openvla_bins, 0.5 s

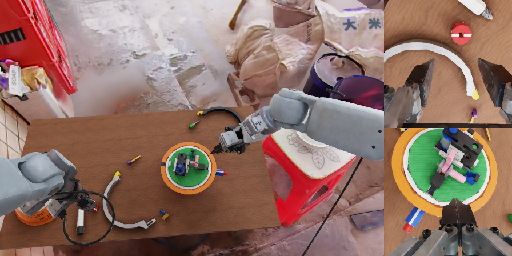R 68 82 853, -60 45 66, -43 -88 20, 0. L -326 235 835, 4 44 90, -71 -62 34, 49. Camera 1381, 0 -50 -87

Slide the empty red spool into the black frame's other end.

144 133 124 106 121 180 0 119 132 129 124 130 133 125
